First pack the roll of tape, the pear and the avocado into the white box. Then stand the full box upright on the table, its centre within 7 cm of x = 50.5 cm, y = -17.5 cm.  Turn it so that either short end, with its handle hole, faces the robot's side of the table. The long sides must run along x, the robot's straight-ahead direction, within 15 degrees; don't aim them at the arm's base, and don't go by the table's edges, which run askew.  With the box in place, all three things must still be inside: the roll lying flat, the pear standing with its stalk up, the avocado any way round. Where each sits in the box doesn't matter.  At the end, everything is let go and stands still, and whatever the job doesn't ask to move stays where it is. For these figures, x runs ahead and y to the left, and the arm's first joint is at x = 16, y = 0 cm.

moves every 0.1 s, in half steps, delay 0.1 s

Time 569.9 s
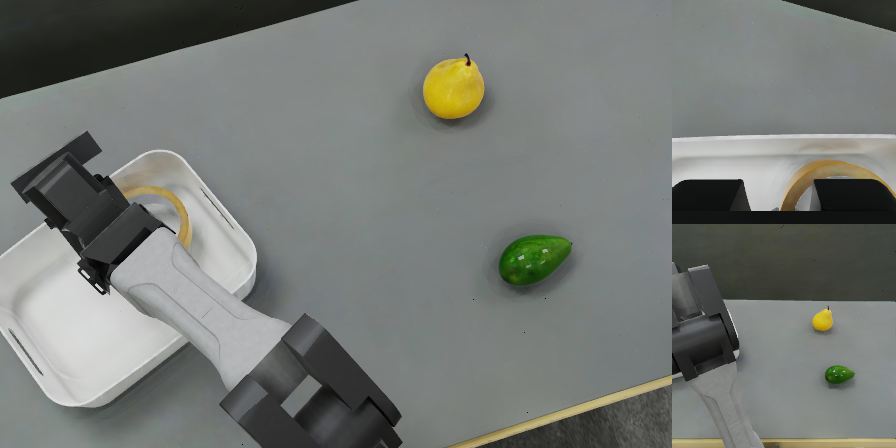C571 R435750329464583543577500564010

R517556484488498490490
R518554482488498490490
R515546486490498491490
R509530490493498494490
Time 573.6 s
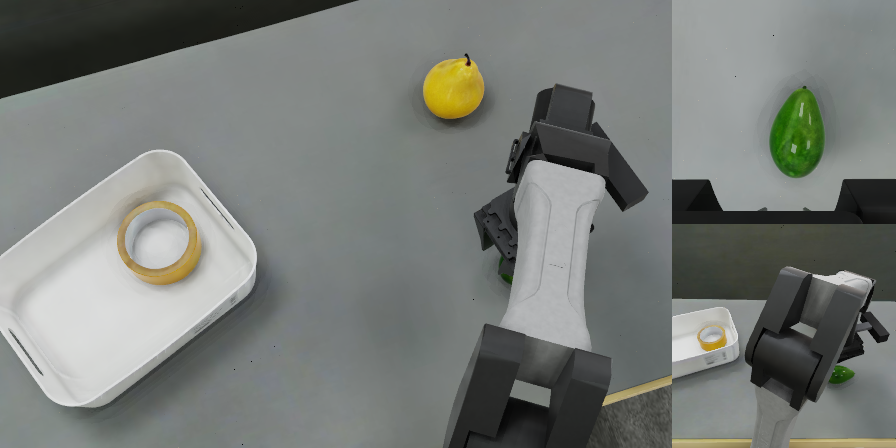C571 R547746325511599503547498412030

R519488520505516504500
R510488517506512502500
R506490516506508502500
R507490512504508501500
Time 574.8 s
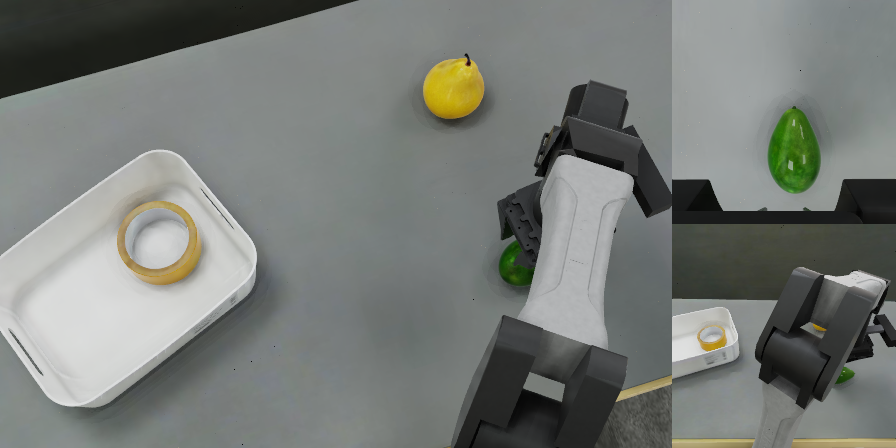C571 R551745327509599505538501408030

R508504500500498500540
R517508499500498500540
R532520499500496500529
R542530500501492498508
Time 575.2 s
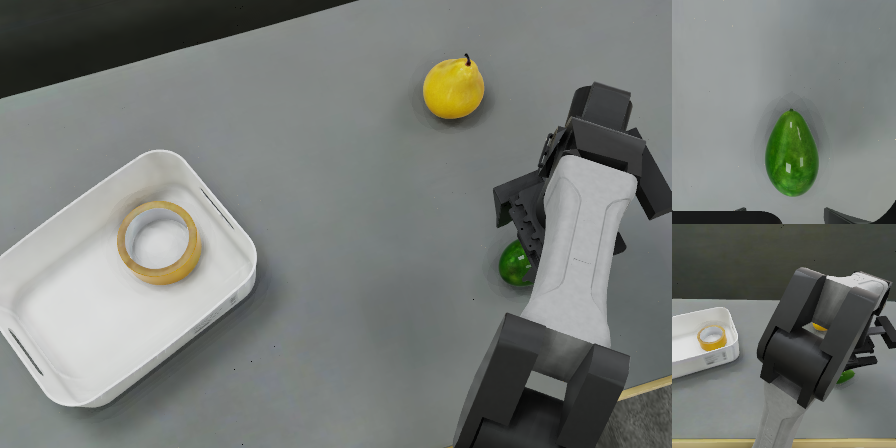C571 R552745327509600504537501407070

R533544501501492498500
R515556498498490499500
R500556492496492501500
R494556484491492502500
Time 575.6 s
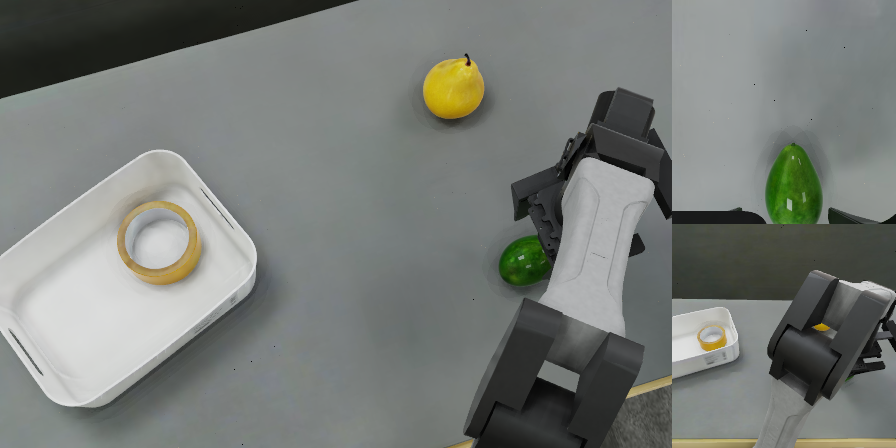C571 R558751330510599508538503407073

R494544484493494502500
R494536486495494503500
R494526484495494503500
R494520484496494501500
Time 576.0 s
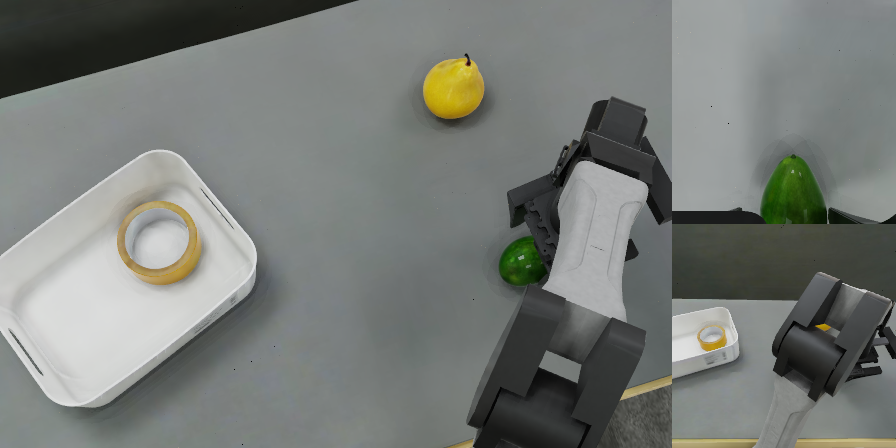C571 R558756330510599507538502408073

R494518484496496501500
R494516484496496501500
R494514484496496501500
R496514486496496501500
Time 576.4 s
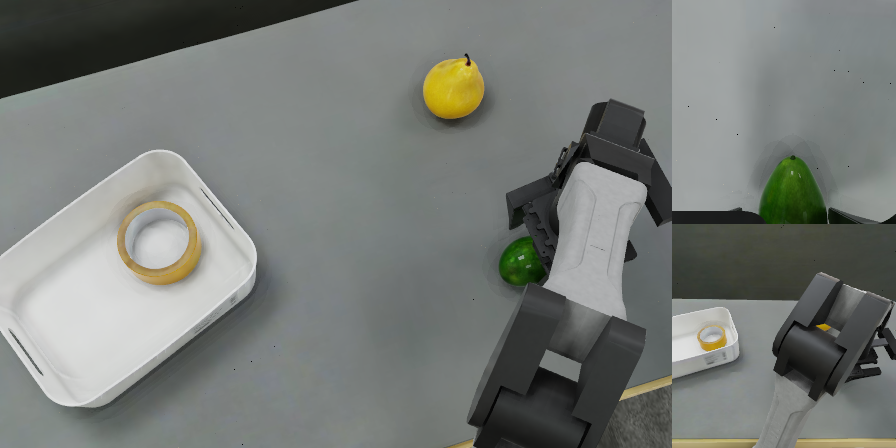C571 R557757329509599506539502408073

R497510489
R500504494
R499502496
hold
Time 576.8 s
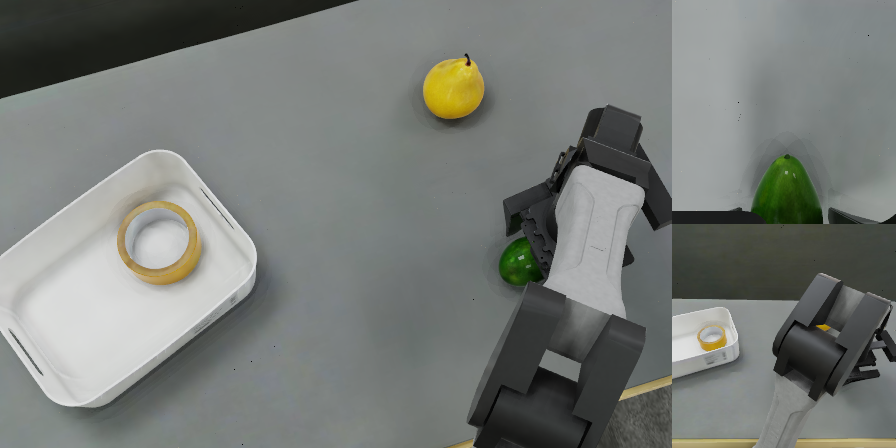C571 R557758328509600505540501408073

hold
hold
hold
R499498502500500500460
R499498502500500500460
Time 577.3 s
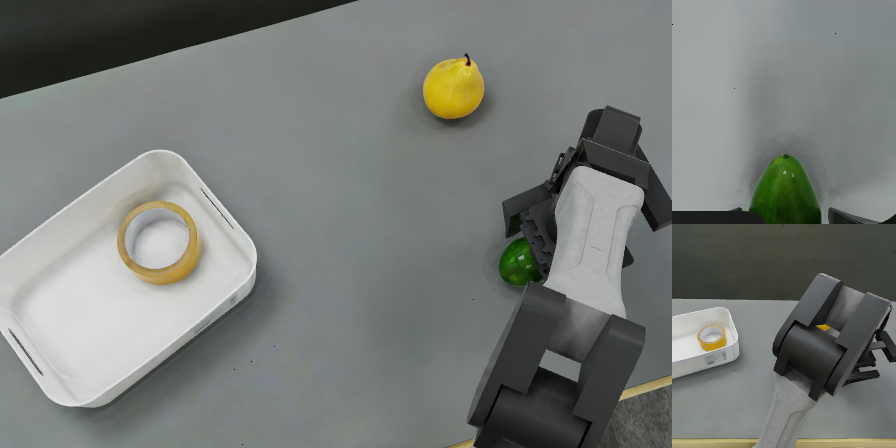C571 R557758327509600505540501408066

R499498502500500500460
R499498502500500500460
R499498502500500500460
R499496502500500500460
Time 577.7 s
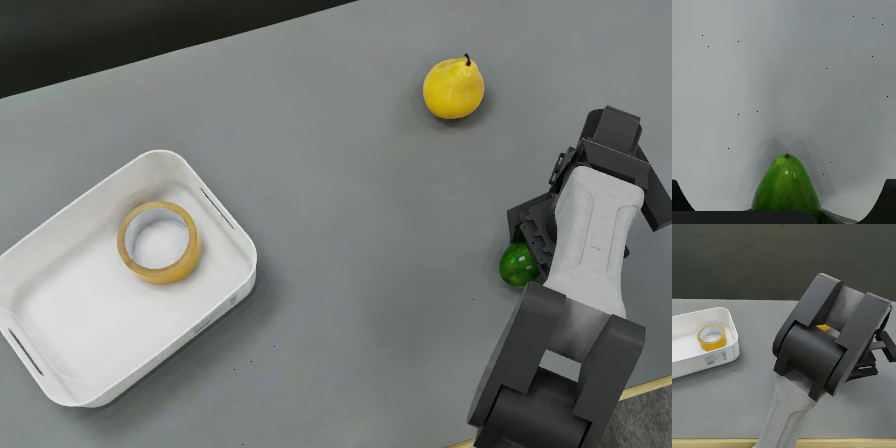C571 R557758328509600505540501408050

R499486502
R499474502
R497438503
R493402508505496497490
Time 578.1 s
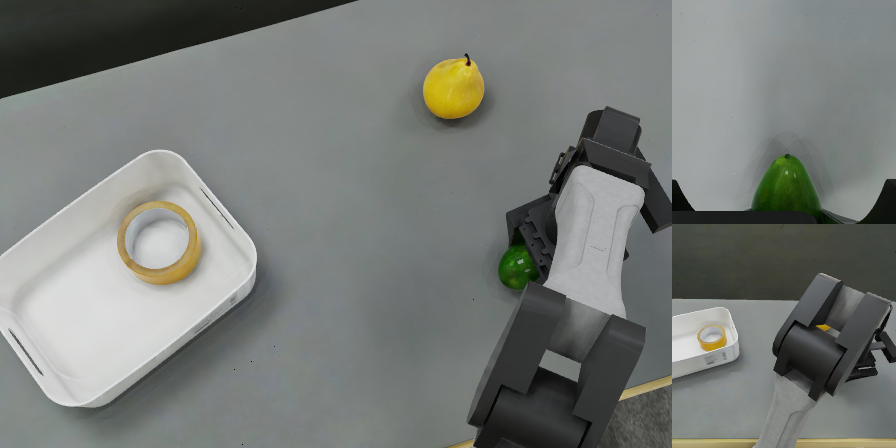C571 R556757326507600501540498408050

R471370512512488495490
R449350510516480494490
R409360505518468495490
R385380502520460495490
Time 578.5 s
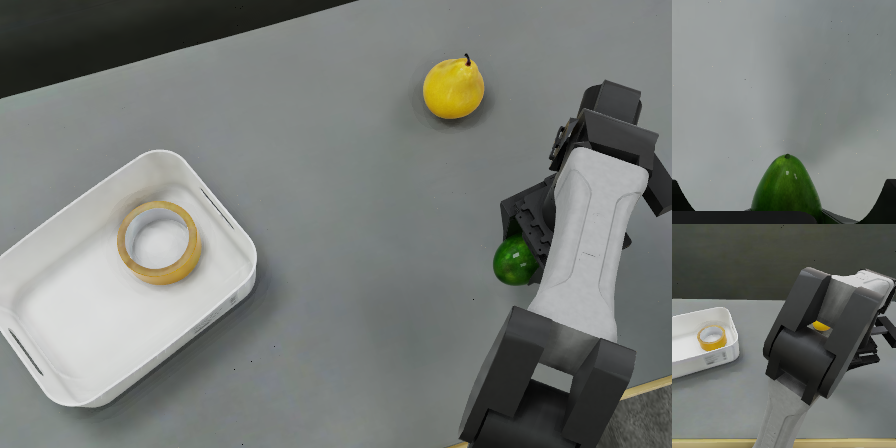C571 R550741324506600500546497411050

R365418490516454496490
R359440482513452498490
R355462476511452499490
R354478466506452500490
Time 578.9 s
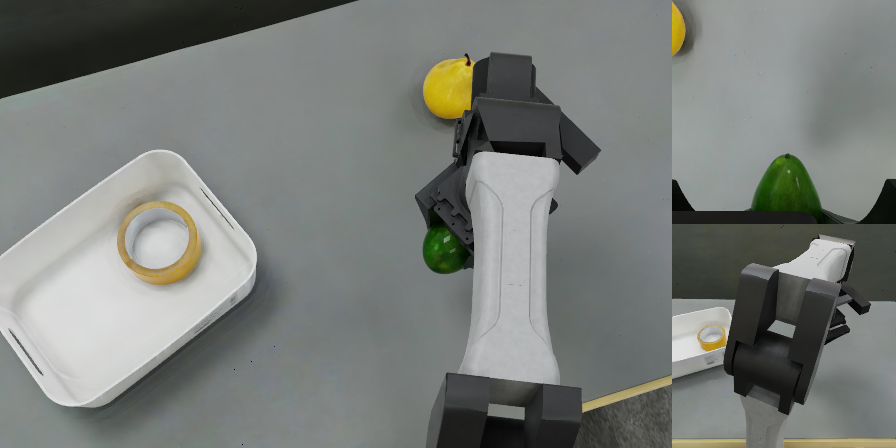C571 R527729324507599509568502427050

R352490459504454501490
R354494459504456501490
R355492462506458502490
R354492466506458502490
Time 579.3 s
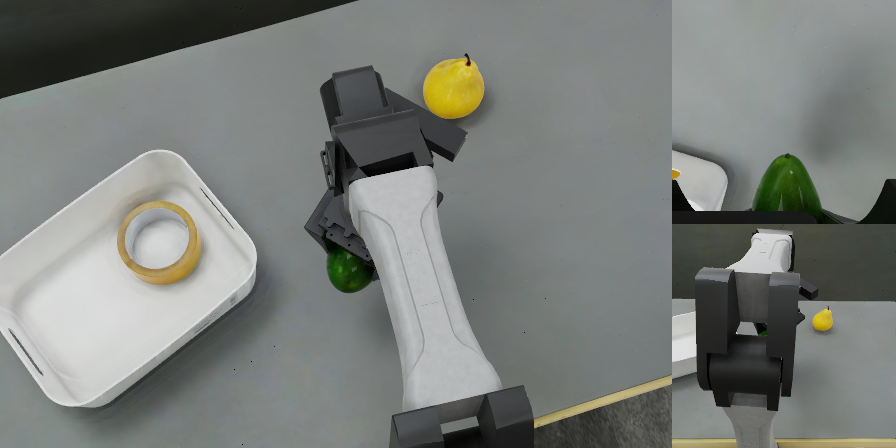C571 R501728318503599510588502452050

R354492472508458502490
R351494482507458504490
R351496483507458504490
R349496483505458504490
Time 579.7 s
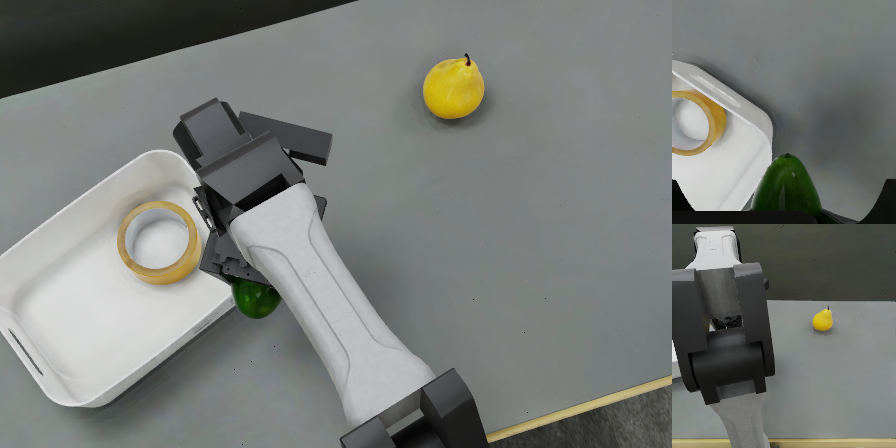C571 R476729312499599512598503479050

R352494480505458504490
R359496477503458503490
R379496479503462503490
R399496483503466503490
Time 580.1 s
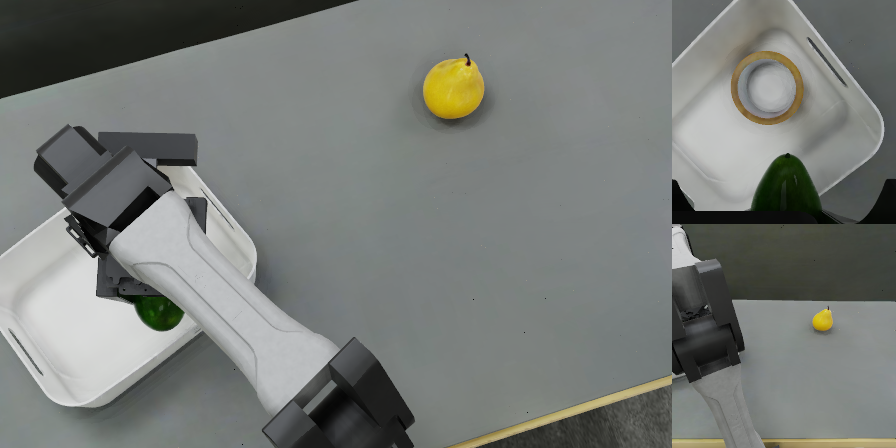C571 R451729308495599513600505503050

R431494486504476501490
R452494492503482503490
R474492495501490502490
R486494498502494501490
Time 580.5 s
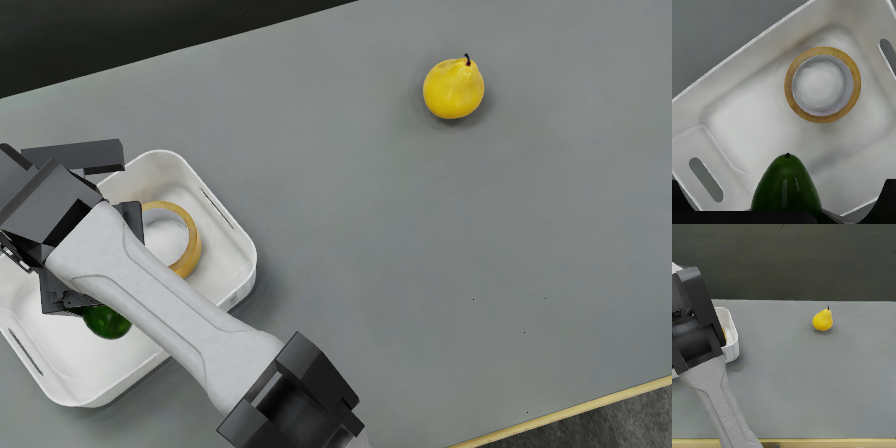C571 R440729306493599514599505516050

R492494498
R493496496
R493496496
R493496496
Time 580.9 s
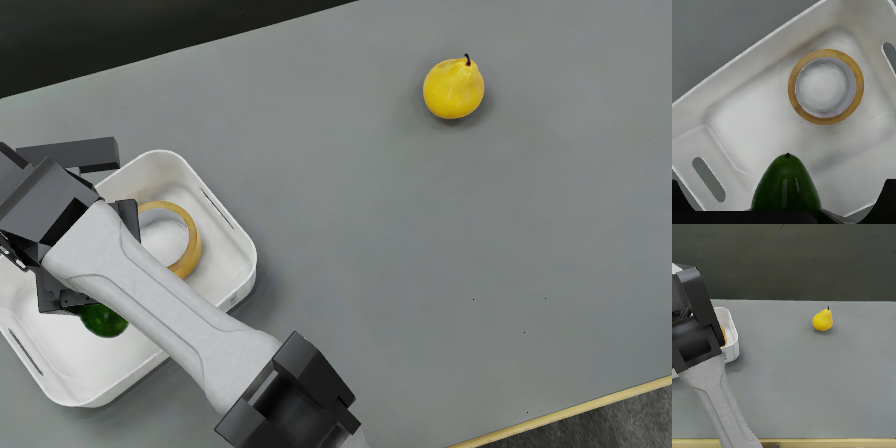C571 R439729306492599514598505517050

R493498496
R497500497
hold
hold
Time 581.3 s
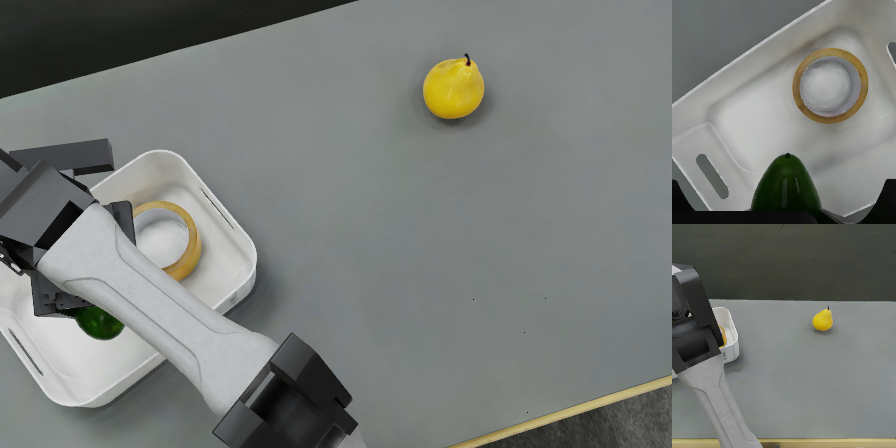C571 R438729306492599514598506518050

hold
R502508501
R502518499498500499490
R505544497494500492490
R510566493489500486490
R507590496491500489490
R507610496492500491490
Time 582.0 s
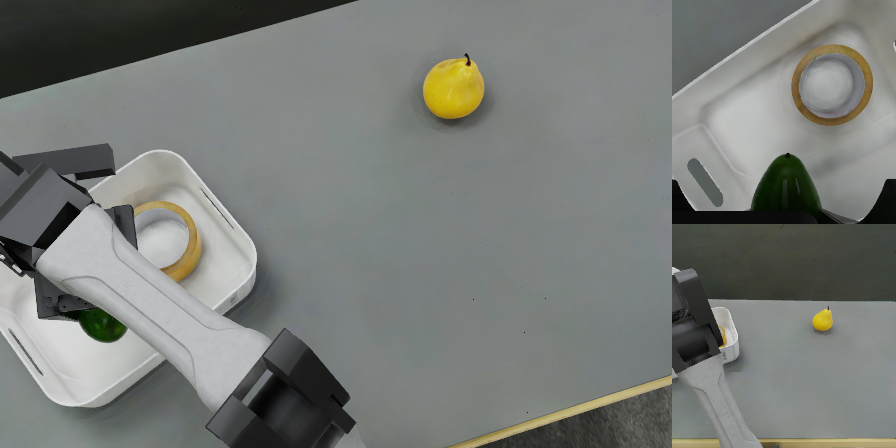C571 R438734306494599512598504518050

R508606494494500492490
R510592495496500493490
R507568496
R508554494
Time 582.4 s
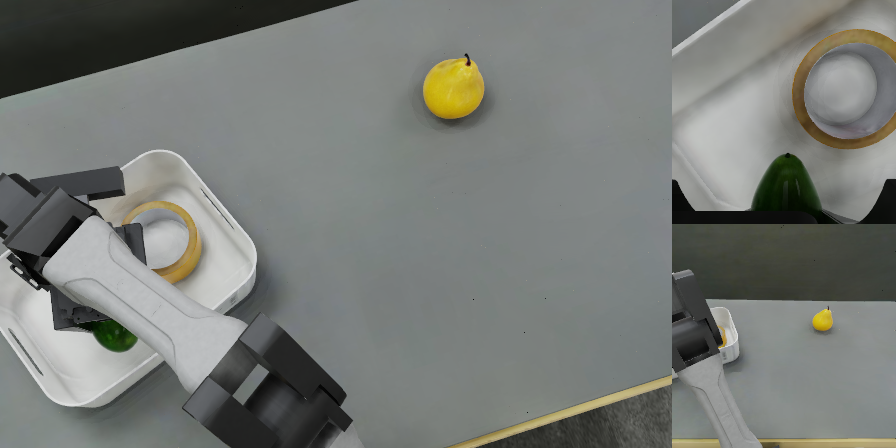C571 R438750306496599511598502518050

R508540494
R510536495
R510528495
R510522493
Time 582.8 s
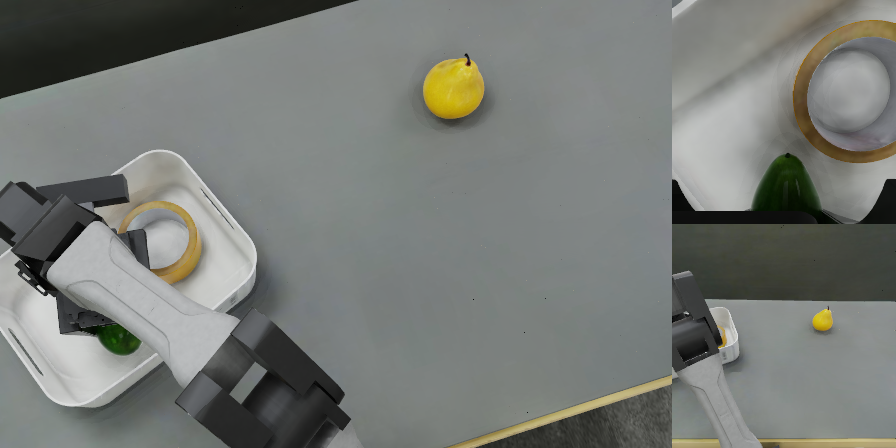C571 R438754306496599511598502518050

R508516494
R508516494
R508514494
R508514494
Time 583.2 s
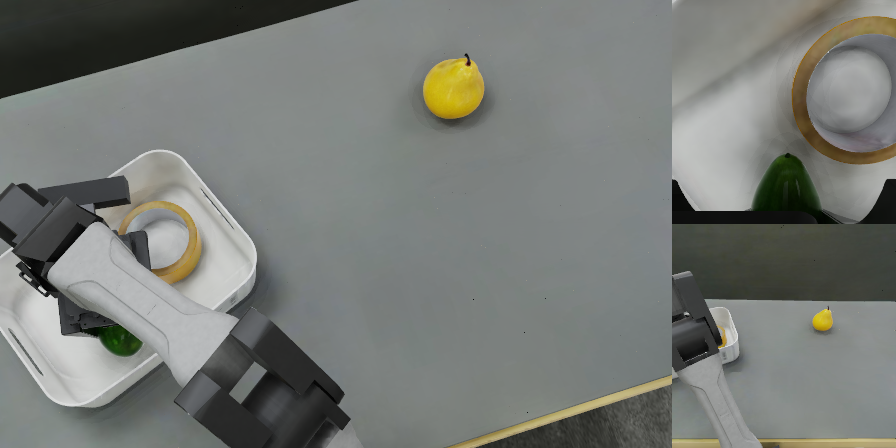C571 R438755306496599510598502518050

R507510496
R502506499
hold
hold
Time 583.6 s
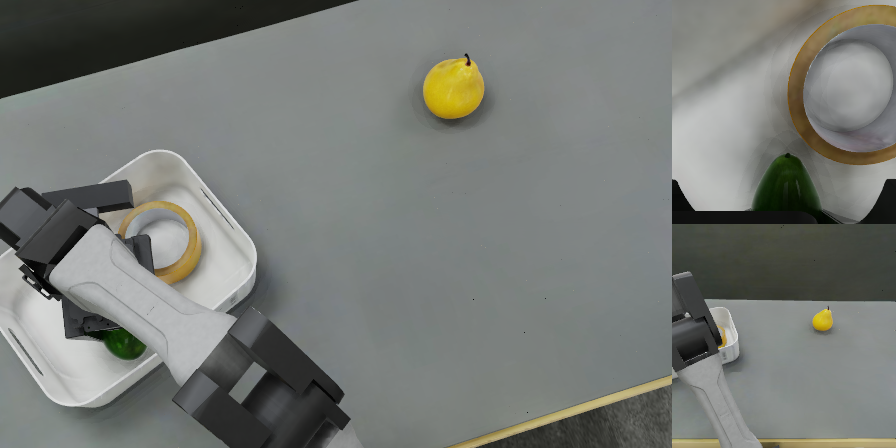C571 R439757305497600510598501518050

hold
R502500501500500500516
R502500501500500500516
R502498501500500500515
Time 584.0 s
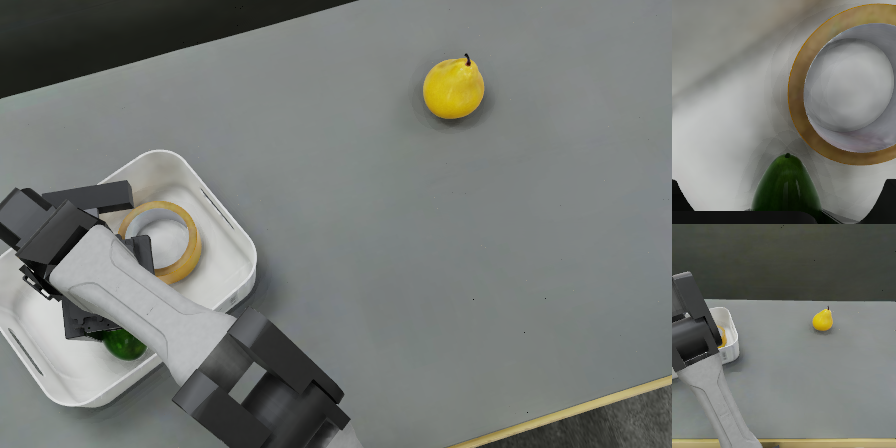C571 R439757305498600510598501518059

hold
R499486502
R499474502
R501438502
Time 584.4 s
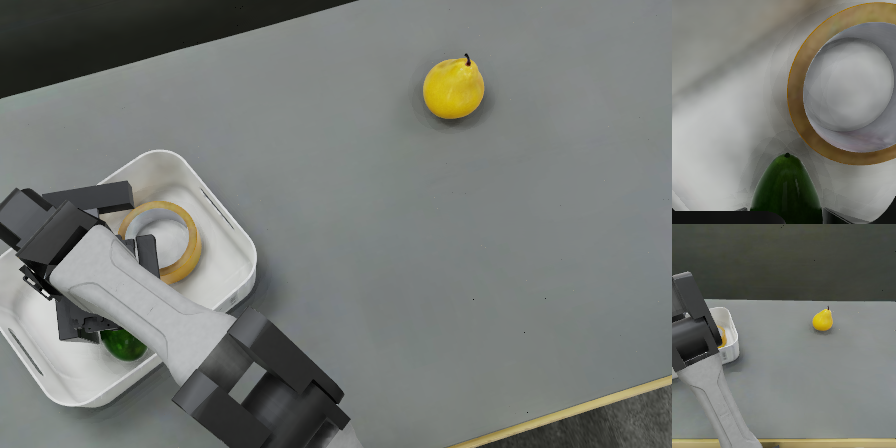C571 R439757305498600509598500518065

R498402508
R511382528508500507500
R529378544514500510500
R568394566519498508500
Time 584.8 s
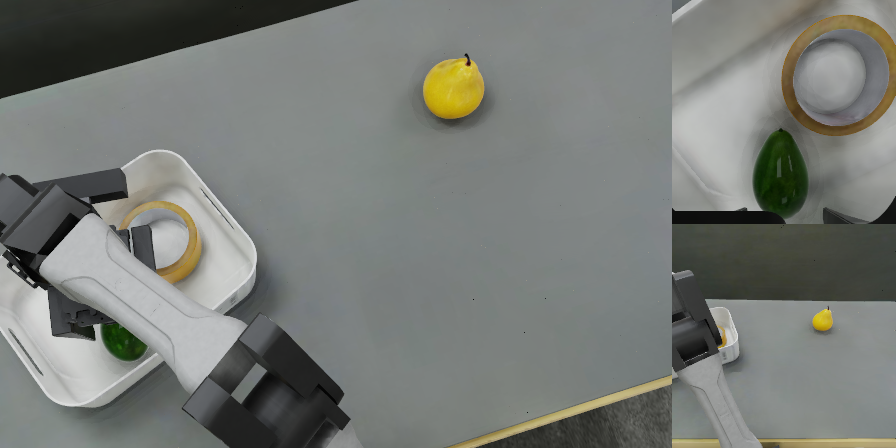C571 R441746304501600507598498519065

R601396590524498509500
R625408601531496509500
R640428597530492505500
R642454592527488502500
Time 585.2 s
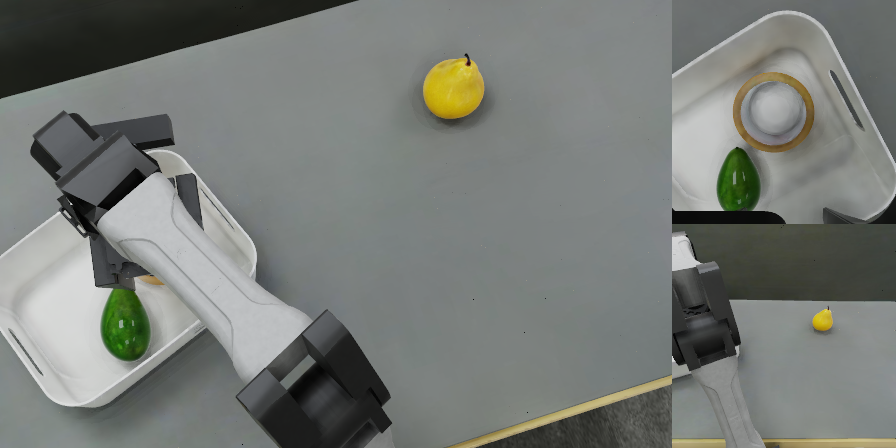C571 R456735318498599517598499518065

R641470587525486499500
R642476585524486497500
R642472583526486497500
R640470583525486499500
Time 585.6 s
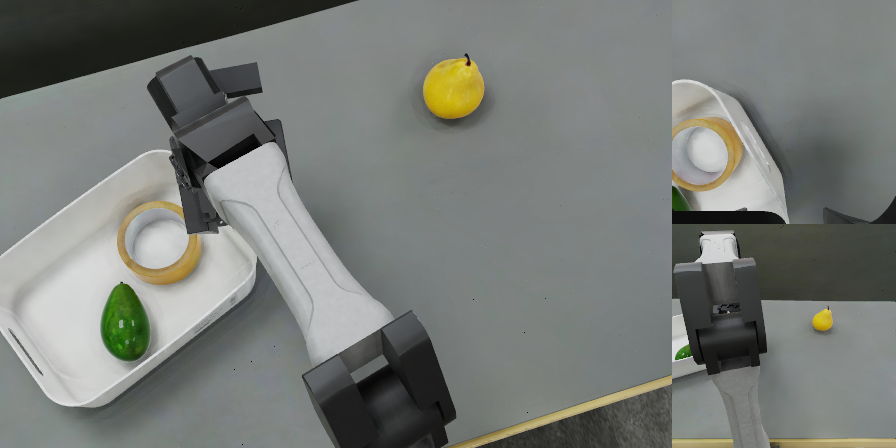C571 R478734334497596528598498520065

R641468581525484499500
R635470579525482501500
R630472576525482501500
R628470575522482502500
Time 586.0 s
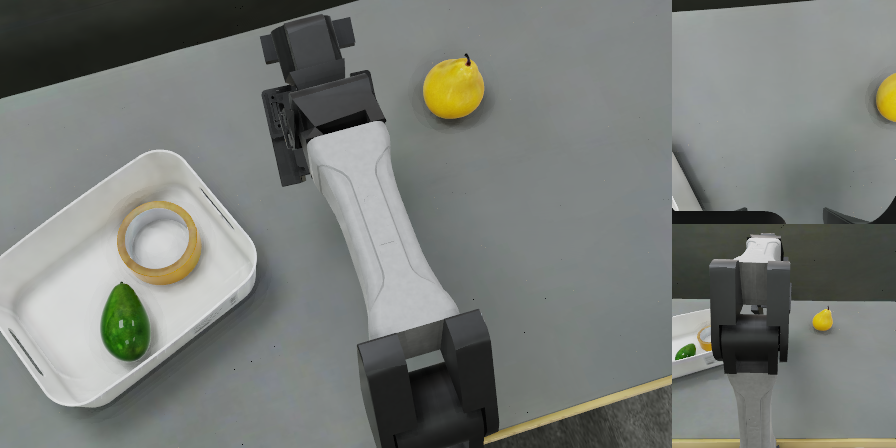C571 R502734350497591540597493521065

R626472576522482502500
R620474581522482502500
R613478589524480503500
R594482577520482504500
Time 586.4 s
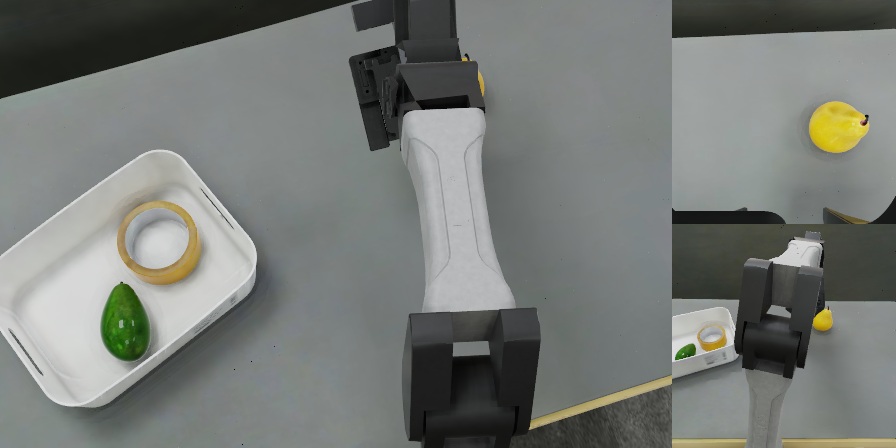C571 R524732362496587550597491524065

R578484567518484503500
R551480553515486504500
R532476541513488504500
R515476527512490503500
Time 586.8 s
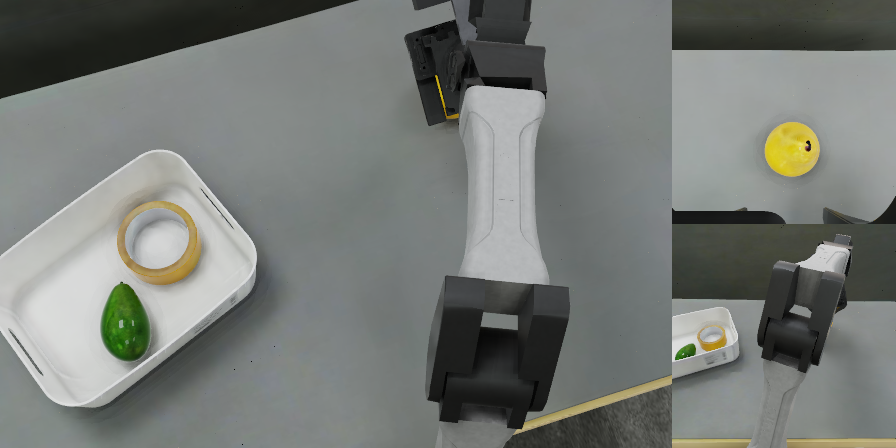C571 R537733371493584554595490528065

R507476519510494503500
R506478516508496502500
R508478515508498502500
R508478515508498502500
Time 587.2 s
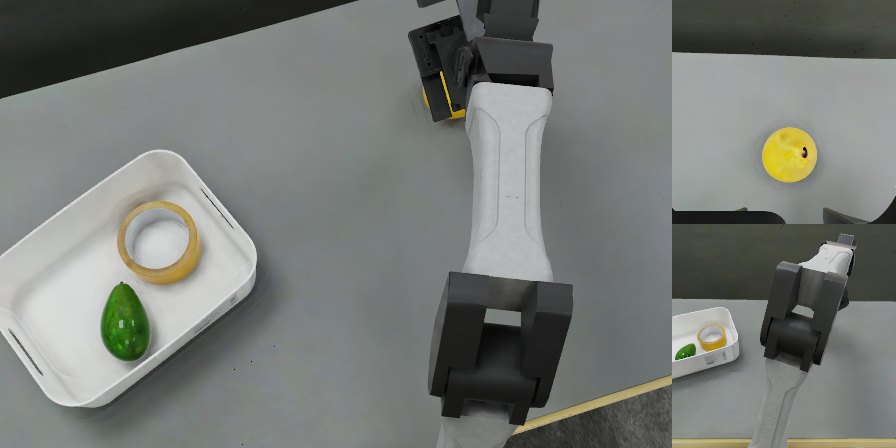C571 R537733372491583555595490531065

R509480513508500502500
R507484510
R505490506
R501492502
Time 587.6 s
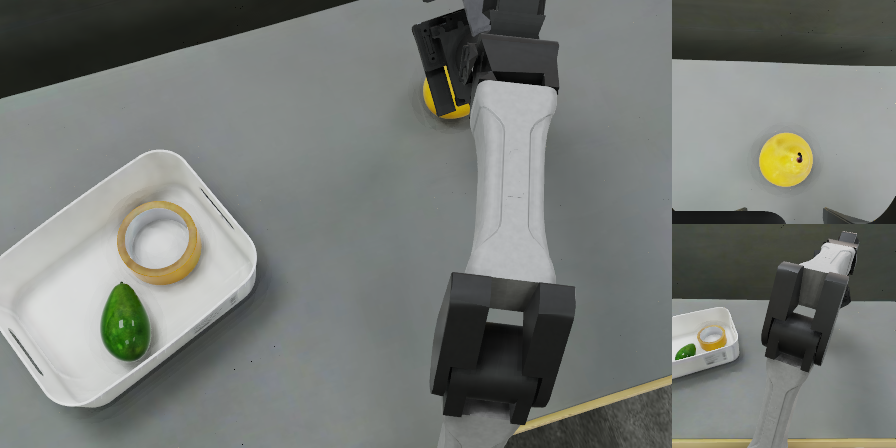C571 R538731373490581557595490531065

R501496502
hold
hold
hold
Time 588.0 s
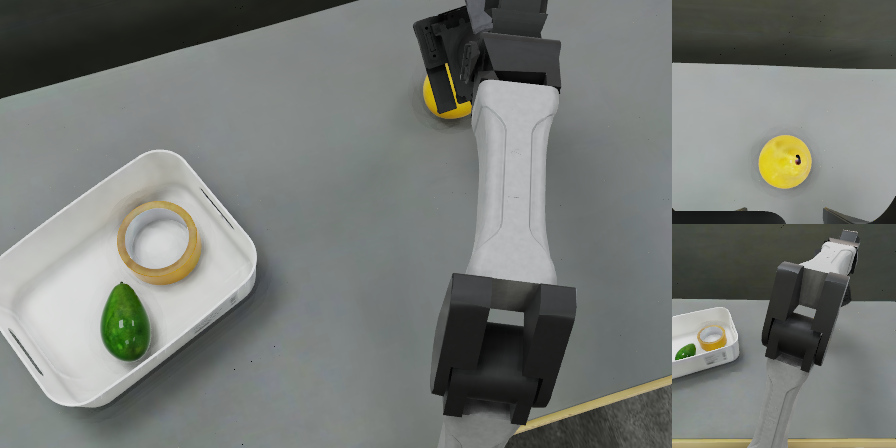C571 R538730374489581558595490531065

hold
R498504506500500500509
R496508515500500500509
R490522535498500499505
R483534549
R482556547
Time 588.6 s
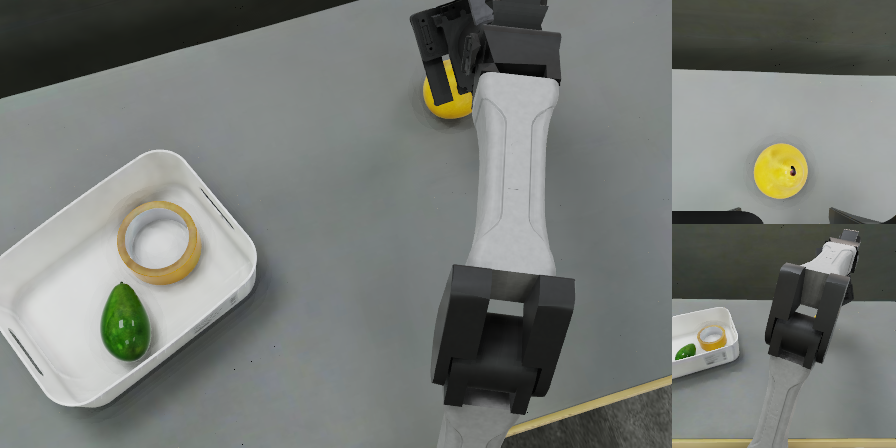C571 R539731378490580559595489531075

R481572538
R480574525
R483570514
R487556500
